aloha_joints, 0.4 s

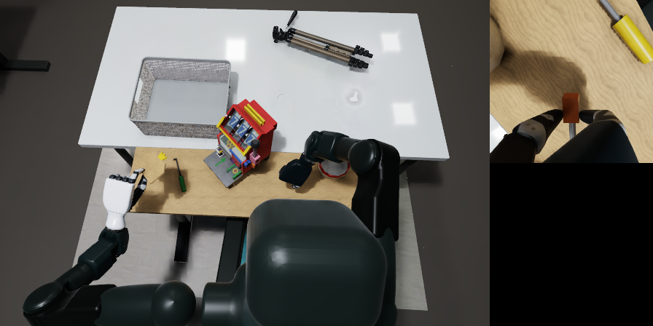R joints -99 -24 137 21 -88 -13 -53, 416 -108 49, 5 -9 -99, -81 58 -9, 16, tips -31 63 213, -23 97 206, -28 67 143, -46 80 131, -69 90 130. L joints 5 73 -35 -12 24 12 70, 372 383 228, 86 -48 -16, 32 28 91, 4, tips 10 82 216, 3 108 212, 16 73 152, 34 84 140, 58 94 142. Camera 22 49 1137, 39 3 -92, 3 -100 -1
[0.085, 1.279, -0.611, -0.217, 0.422, 0.210, 1.222, 0.04, 0.010, 0.082, 0.216, 0.003, 0.108, 0.212, 0.016, 0.073, 0.152, 0.034, 0.084, 0.140, 0.058, 0.094, 0.142, -1.728, -0.422, 2.392, 0.369, -1.534, -0.225, -0.921, 0.17, -0.031, 0.063, 0.213, -0.023, 0.097, 0.206, -0.028, 0.067, 0.143, -0.046, 0.080, 0.131, -0.069, 0.090, 0.130]

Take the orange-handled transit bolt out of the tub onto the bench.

[0.085, 1.279, -0.611, -0.217, 0.422, 0.210, 1.222, 0.00, 0.010, 0.081, 0.216, 0.003, 0.109, 0.212, 0.016, 0.073, 0.152, 0.034, 0.084, 0.140, 0.058, 0.094, 0.142, -1.649, -0.381, 2.395, 0.434, -1.555, -0.196, -0.912, 0.00, -0.031, 0.063, 0.213, -0.023, 0.097, 0.206, -0.028, 0.067, 0.143, -0.046, 0.080, 0.131, -0.069, 0.090, 0.130]
